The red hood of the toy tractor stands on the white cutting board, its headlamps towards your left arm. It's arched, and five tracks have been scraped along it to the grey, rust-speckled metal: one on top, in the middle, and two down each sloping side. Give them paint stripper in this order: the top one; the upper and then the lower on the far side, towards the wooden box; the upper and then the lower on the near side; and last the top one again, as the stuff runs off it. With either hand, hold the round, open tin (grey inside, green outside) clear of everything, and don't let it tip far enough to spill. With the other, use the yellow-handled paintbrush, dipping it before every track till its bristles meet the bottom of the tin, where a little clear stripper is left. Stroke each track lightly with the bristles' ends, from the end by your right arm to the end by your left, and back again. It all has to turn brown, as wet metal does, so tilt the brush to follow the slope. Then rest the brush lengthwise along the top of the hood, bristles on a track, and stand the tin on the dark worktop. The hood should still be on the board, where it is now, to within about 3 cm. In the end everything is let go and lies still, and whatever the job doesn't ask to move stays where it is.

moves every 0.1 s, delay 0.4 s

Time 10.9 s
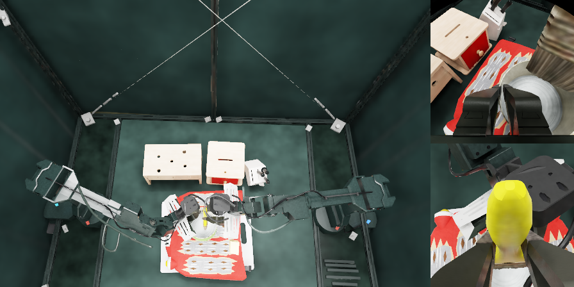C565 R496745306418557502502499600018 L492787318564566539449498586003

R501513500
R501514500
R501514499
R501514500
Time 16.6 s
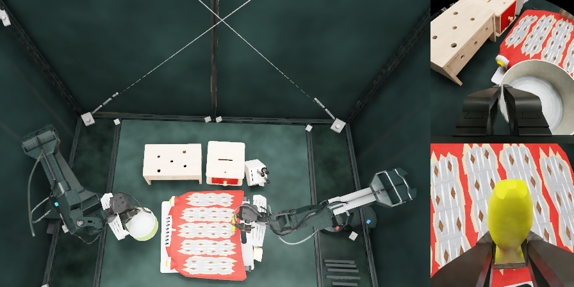C565 R520770307422562512515499599018 L440784318566565538449502586003

hold
hold
R500502500
R500505500
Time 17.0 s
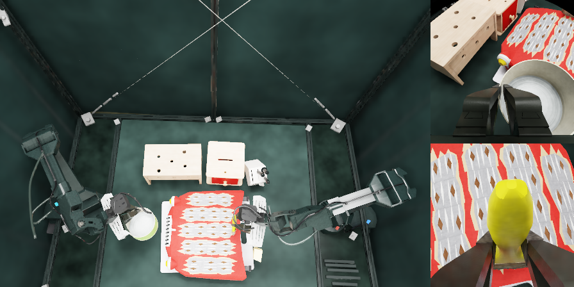C565 R520771307423562512515499599018 L440785318565565540448499586003

R500506500
R500505500
R500505500
R500500500
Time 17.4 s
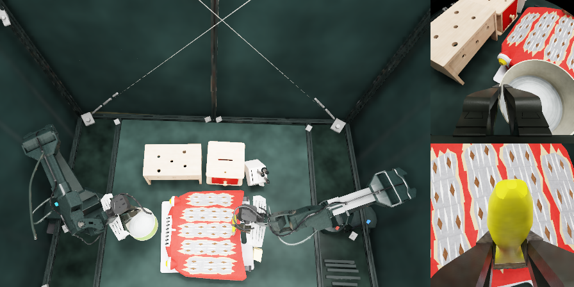C565 R520772307423562513515499599018 L440786318565565540449498586003

R500500500500500500490
hold
hold
R489498502500501500490 L501499500
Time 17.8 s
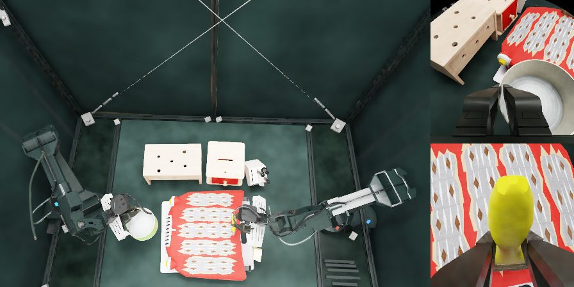C565 R519772307422561513515498599018 L440786318565565540449498586003

R479497505499501501490
R465495507
R456493507
R452492505
R450490505498501503490
R450489505498501503490
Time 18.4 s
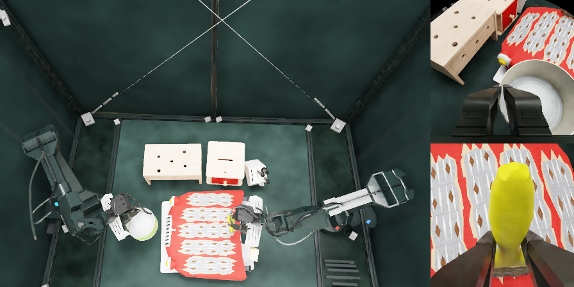C565 R514773308422562513515498599018 L440786318565565540449498586003

R450488506499501503490
R450486506499501503490
R451485506499501504490
R458484507499502504490
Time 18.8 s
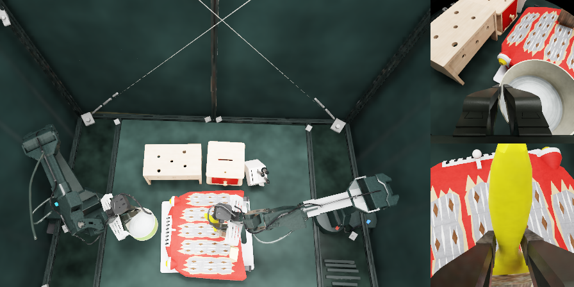C565 R500773308423563512515499599018 L440786318565565540449498586003

R465485507499502503490
R481484499500500510490
R495482493501499516490
R501484492503498519490
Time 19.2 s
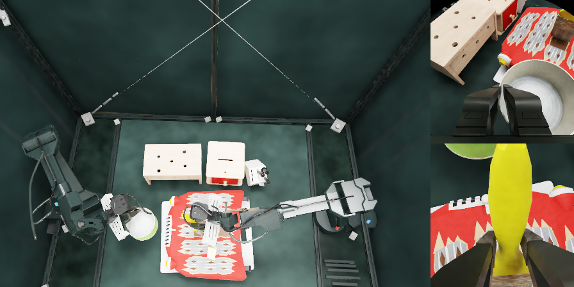C565 R483773308422562512515500599018 L440786318565565540449498586003

R504483492503498519490
R513488495503498513490
R523493498503498507490
R539496499502499502490
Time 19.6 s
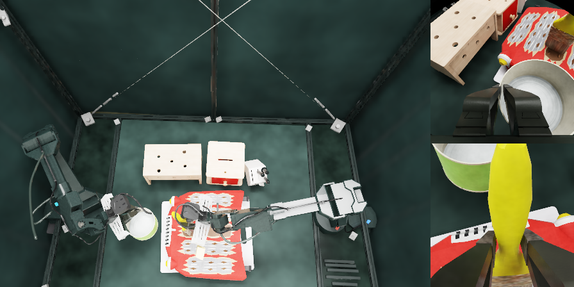C565 R476773307416552513516501599018 L440786319565565540449498586003

R550498499
R556499501500501499490 L509497499499499499497
R557500502500501498490 L518495500498498499497
R558502503 L531494501498498498497
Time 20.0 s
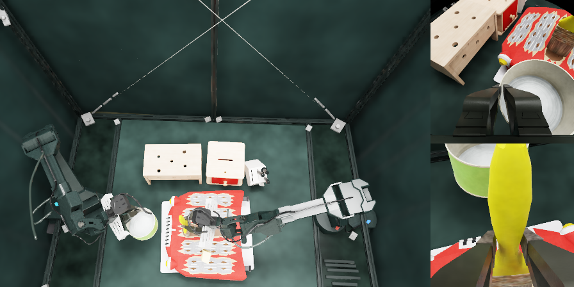C565 R482772305411543513514500599018 L440786319565565540449498586003

R558503503500501498490 L540496502
R557505503501501497490 L545497501
R557505503501501497490 L545497501
R554504503 L545496500
